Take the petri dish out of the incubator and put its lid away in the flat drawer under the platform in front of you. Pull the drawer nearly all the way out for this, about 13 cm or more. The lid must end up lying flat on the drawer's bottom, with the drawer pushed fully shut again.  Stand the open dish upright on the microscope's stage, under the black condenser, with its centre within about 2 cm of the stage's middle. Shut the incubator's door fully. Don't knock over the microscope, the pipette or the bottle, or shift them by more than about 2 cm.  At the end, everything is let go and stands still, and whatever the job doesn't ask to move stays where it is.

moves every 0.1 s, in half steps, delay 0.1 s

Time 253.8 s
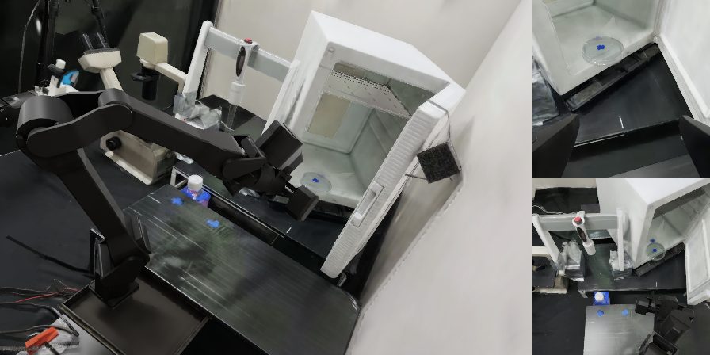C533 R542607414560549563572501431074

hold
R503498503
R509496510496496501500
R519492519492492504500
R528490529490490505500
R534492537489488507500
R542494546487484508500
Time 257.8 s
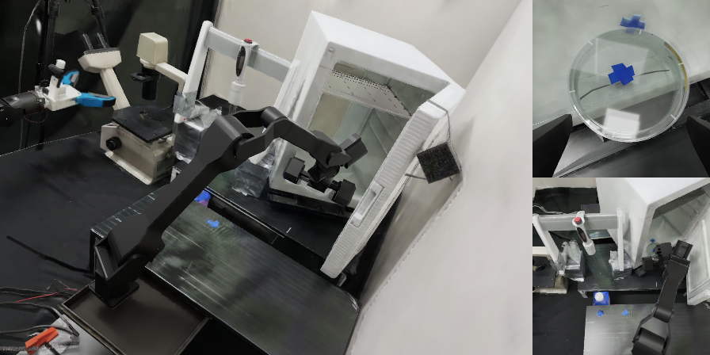C533 R571632457520575562594502467085

R502500507
R503500509
R504502508
R502502507500498500500
R503500503
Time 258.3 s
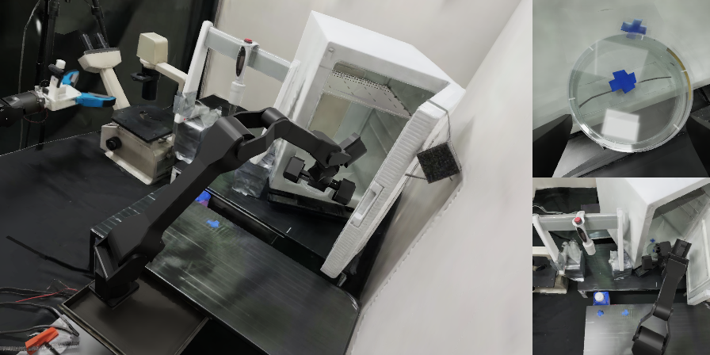C533 R572632459520575563594502467085

R501500503
hold
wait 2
R500500500501500498495
R500500500501500498495
R498502499500500500495
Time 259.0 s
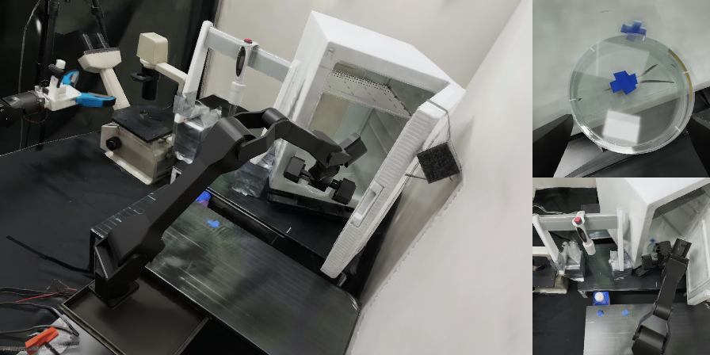C533 R572632459520575563595501468083

R500500500500500500495
R500500500500500500495
R500500500500500500508
hold
hold
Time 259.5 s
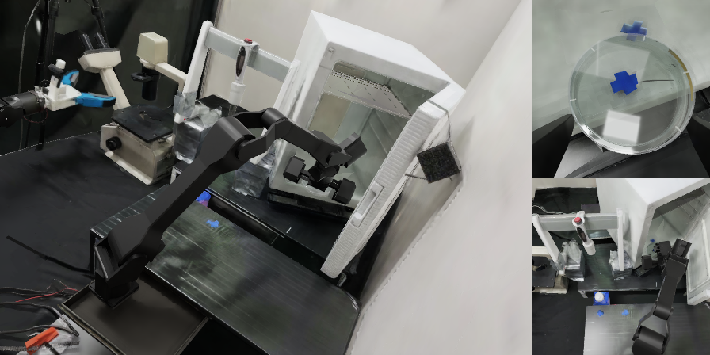C533 R572632459520575563595501468082

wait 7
R511500504
R523500506
R531498508
R500500500500500500500
R500500500500500500500
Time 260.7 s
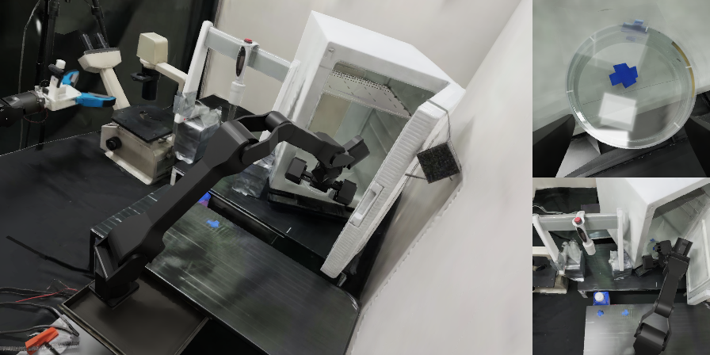C533 R572633460517575563595503470078

R501504503500500500495
R502504501500500500495
R502502501500500500495
hold
hold
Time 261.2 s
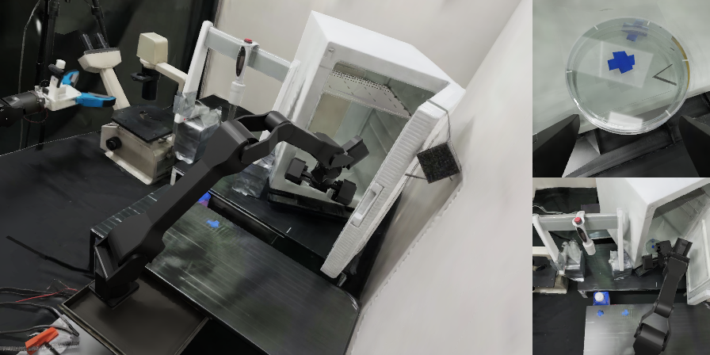C533 R572633460518575563595503470073

hold
R501496496503504499500
R505482491508510494500
R511466480516518491500
R511452472523522489500
R507448467525522487500
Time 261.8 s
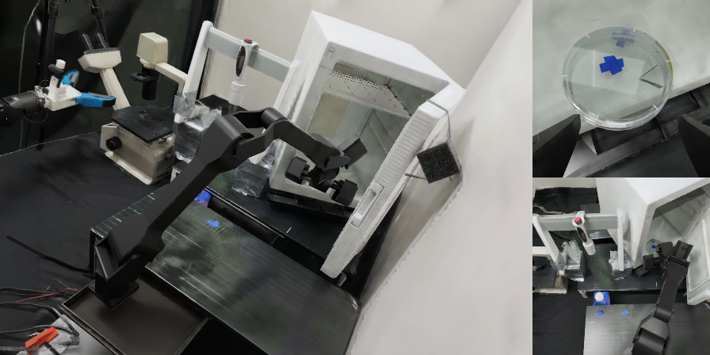C533 R574628457529568567592501460072

R502456469523520489500
R499470478515512492500
R499486489507504498500
R501494496
R501496498
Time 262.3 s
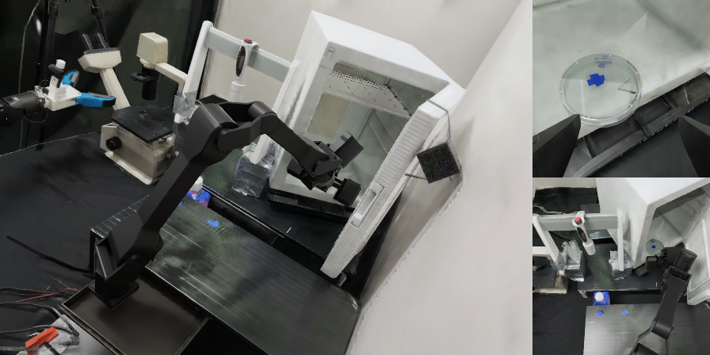C533 R575622452538558571587502452072

hold
hold
R500496500
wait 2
R508504509500500500513
R516504516500500500513
R520508522500498500506
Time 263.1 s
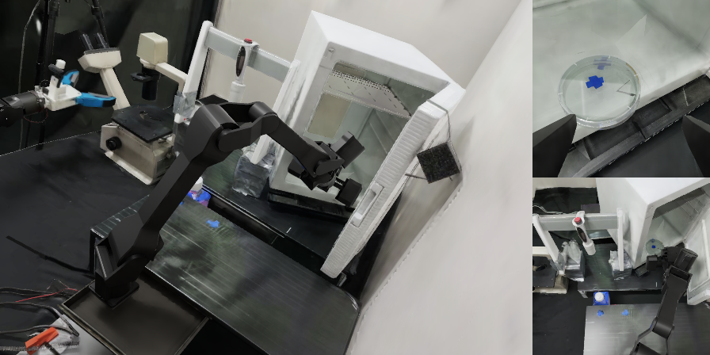C533 R576622454538558572588501452088

R518508521
R520508523
R514508520
R517506518
R517510518500498500500
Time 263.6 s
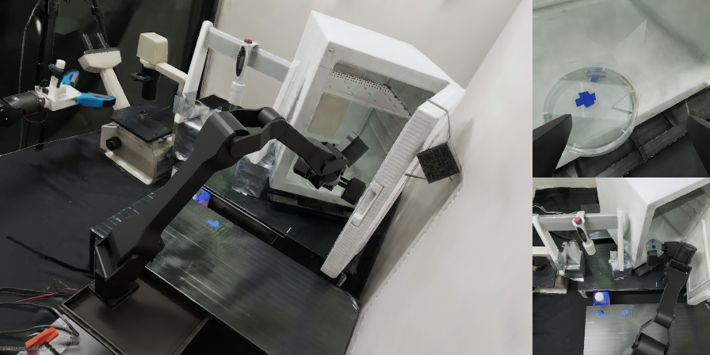C533 R580624459538558572588501453085

R518510521
R518510521
R518506521
R515508518
R509504511
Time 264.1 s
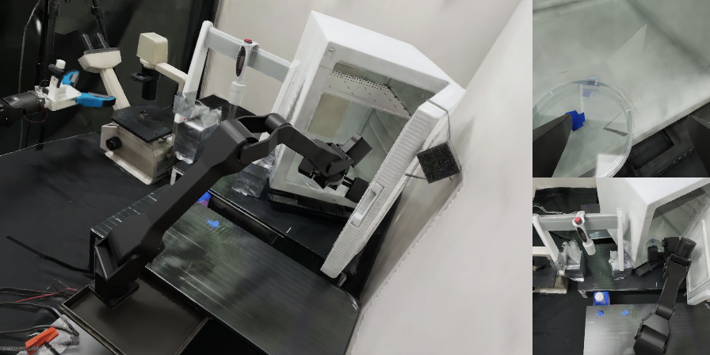C533 R585626464537558573589501454085

R505510504
R502514501
R500520500
R500518500
R500510500
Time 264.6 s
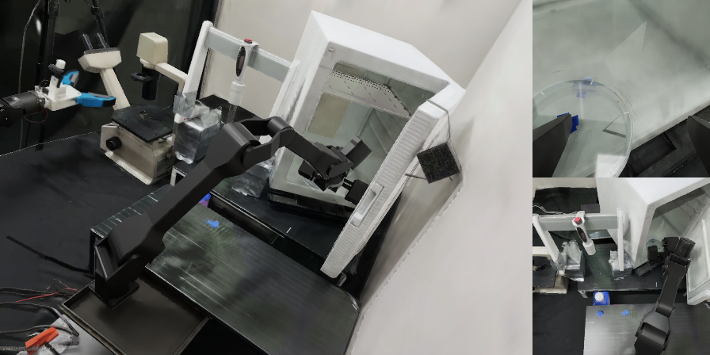C533 R585628465537557573589501454085

R503508503499498502500
R504510508
R505508510
R504508506
R504508508
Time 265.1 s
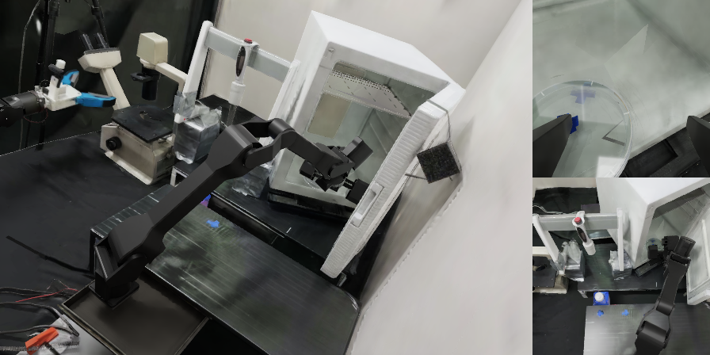C533 R586628467536557574589502455085

R504508506
R504504508
R504506508
R506506506
R504506508497498501500
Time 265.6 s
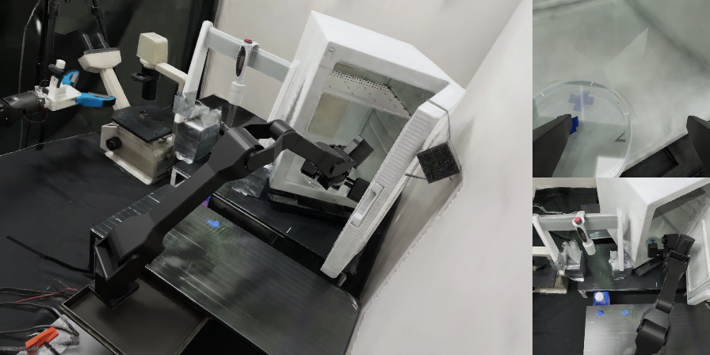C533 R587628468536557574589501455085

R504506506
R504506508
R506508506
R504508506
R501506504
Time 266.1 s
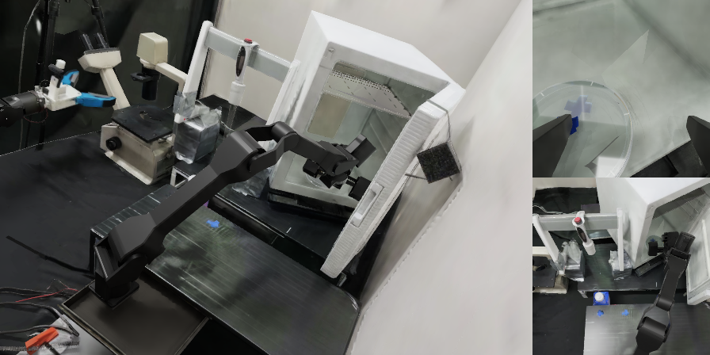C533 R589628470535558574590501456085

R500508500
R501508498
R501506498
R500506500
R499506502
R500504500
R497504501
hold
R497504501
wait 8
R500502500500500500460
R501502498500500500460
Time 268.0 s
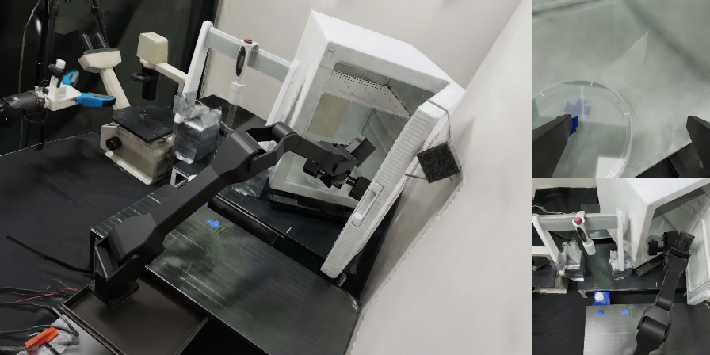C533 R588628471535558574590502456071

R501502498500500500460
R504502495500502500460
R501502496500500500480
R501502496500500500492
R500500500500500500507
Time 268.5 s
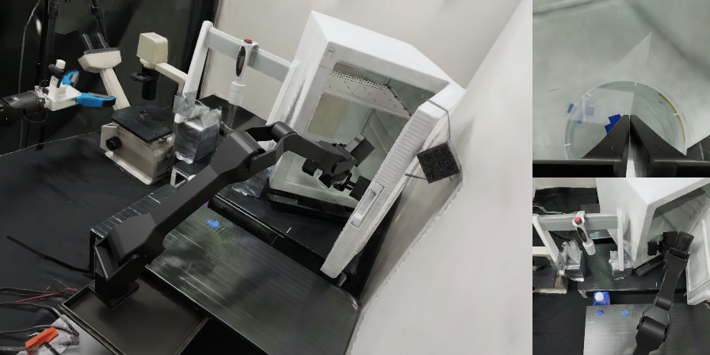C533 R589628470535557574590501456007

hold
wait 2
R497490501
R498476499
R500468500
R502474501
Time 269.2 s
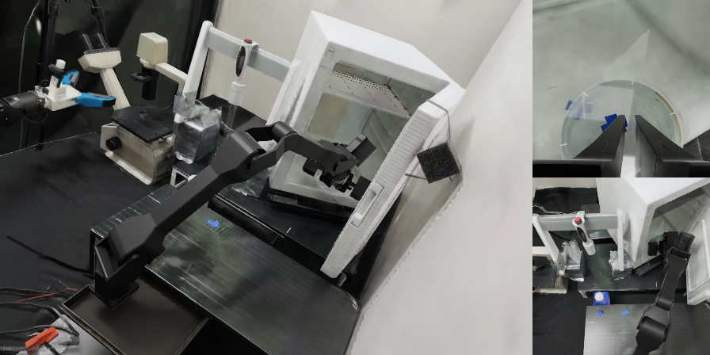C533 R588628470534560572590502455007

R501480503
R502484501
R502484501
R501484503
R502490501
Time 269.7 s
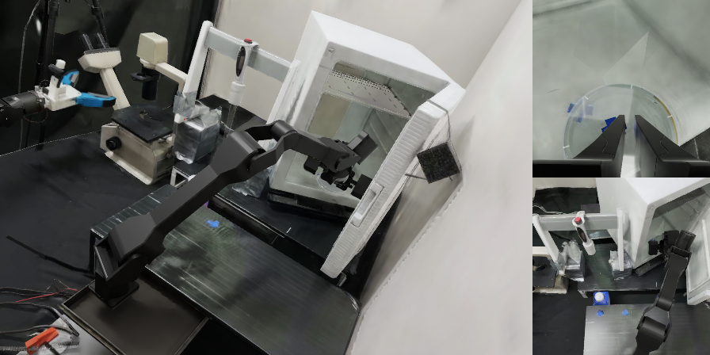C533 R588626470535559573590502455007

R502494501
R502496501
hold
hold
hold
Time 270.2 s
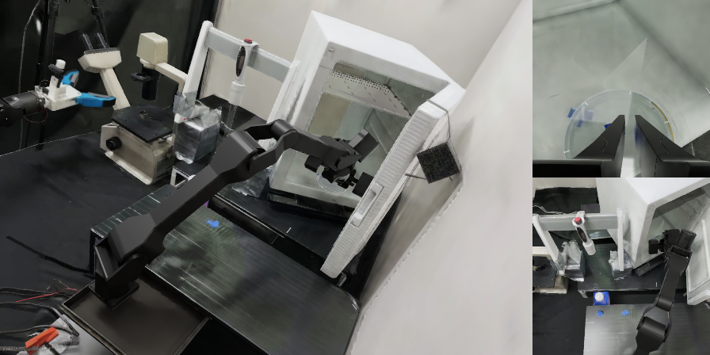C533 R589625470535558573590502456007

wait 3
R494502492497500501540
R489502488495498503540
R491504484495498503540
R492502487495498503540
R489504488495498503527
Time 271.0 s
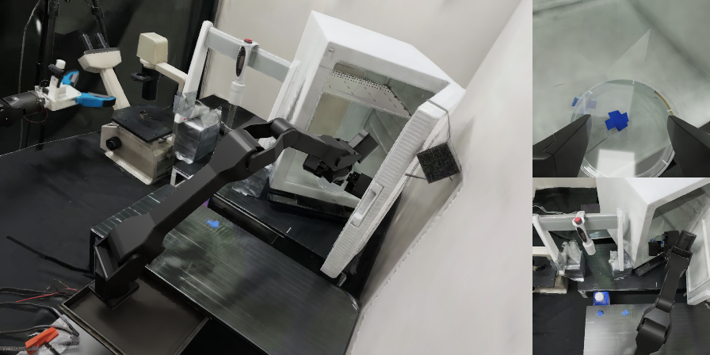C533 R587626468533561572590502457072

R491500490496498501511
R493502489
R492502491497500501500
R494502492497500503500
R494498494
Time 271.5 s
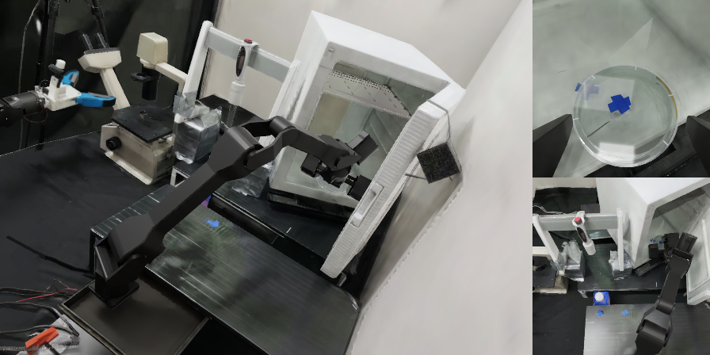C533 R585626465532564570590502457084

R494500492497500501500
R494502492496498501500
R494502492
R494500492
R494500492497500501500
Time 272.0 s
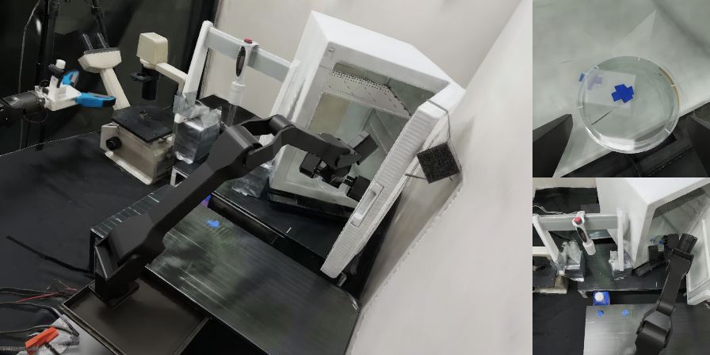C533 R583627463531566569591501458084

R494502492
R494500492497500503500
R496500492
R497500497
hold
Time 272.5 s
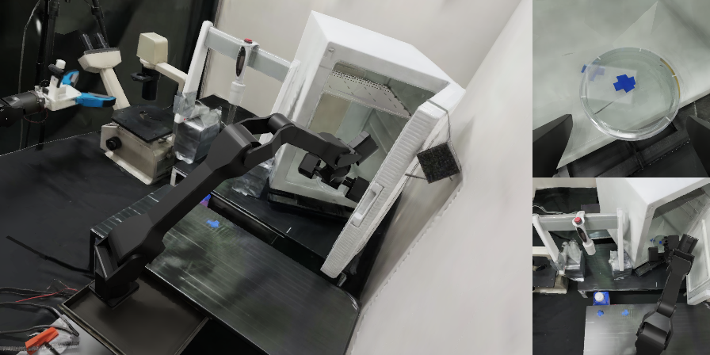C533 R582627462529568567591502458084

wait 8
R504506501
R501512503
R501514503
R501514504
R501512504
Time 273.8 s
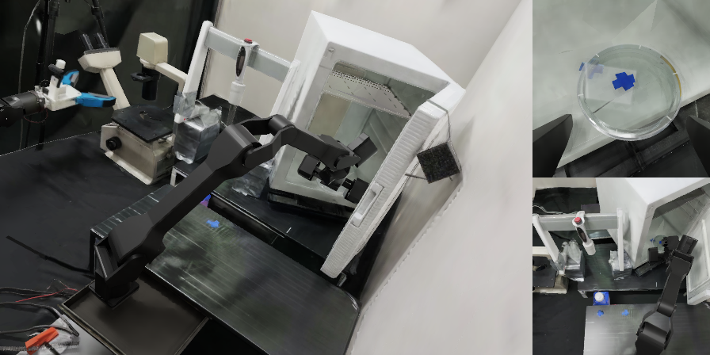C533 R583629462530568568591502458084

R501512503
R502510501
R503508503498498499500
R501512503
R501512503
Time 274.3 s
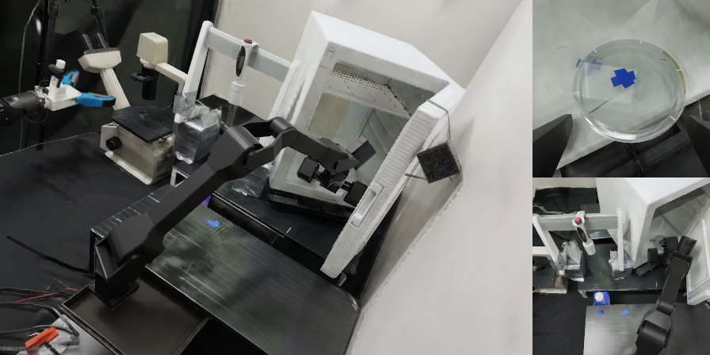C533 R583631463529568567591502459084

R499506502
R503502503
R504500508
R503502509
R506500508
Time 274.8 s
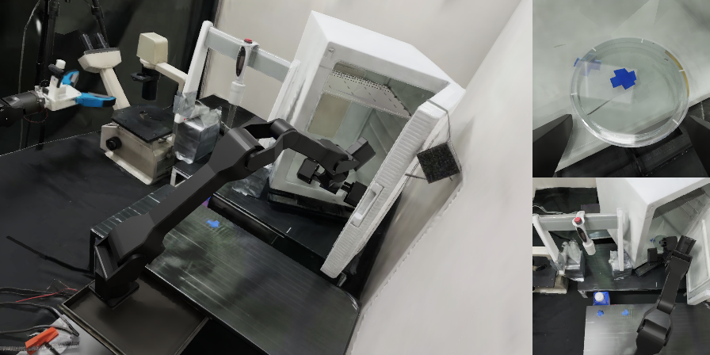C533 R583632464529568567591501459084

R504500508
R503500505
hold
hold
hold
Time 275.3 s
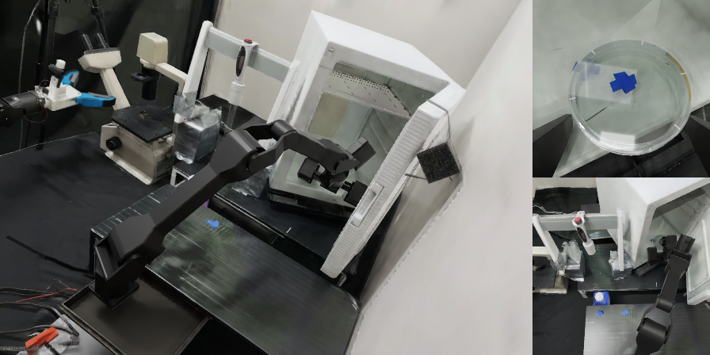C533 R584632465529568567591501459084

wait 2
R500500500500498500495
R500500500500498500495
R500500500500500500495
R500500500500500500495
R498504499500500500495
R500500500500500500508
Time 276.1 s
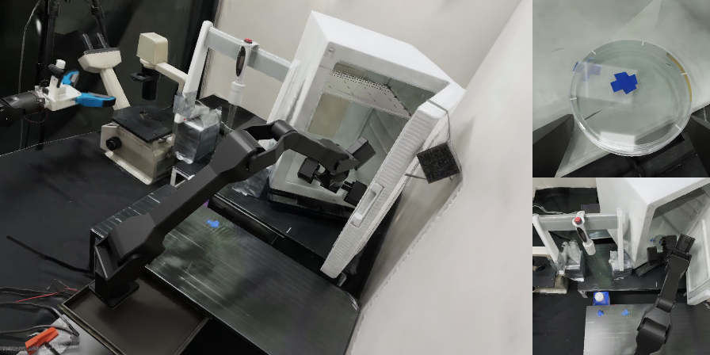C533 R584632465529568568592501460082

hold
hold
hold
hold
R500490500
R501474498
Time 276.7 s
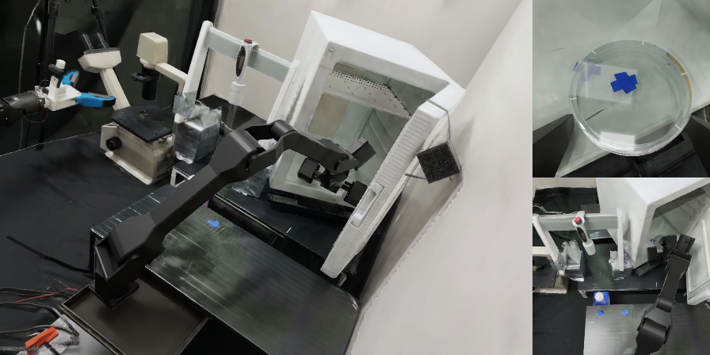C533 R584632465528568567591502460082

R500478500
R496478499
R496476494
R494470492
R495468490
